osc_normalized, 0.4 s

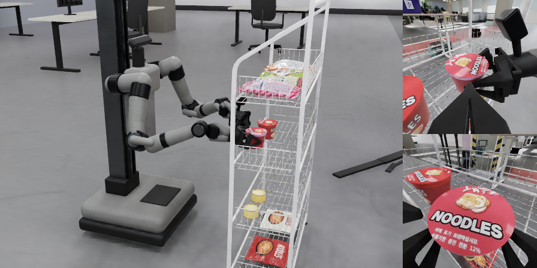R 645 -129 -228, 73 63 -26, 65 -76 0, 80. L 600 -77 -196, 65 -74 -17, -75 -66 0, 0. Base. Camera 1022 -1833 427, -32 88 -34, 94 34 0

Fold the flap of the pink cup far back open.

[-0.001, 0.000, -0.004, 0.000, 0.000, 0.000, -0.66, 0.051, -0.005, 0.006, 0.012, -0.005, 0.024, 1.00, 0.000, 0.000, 0.000]
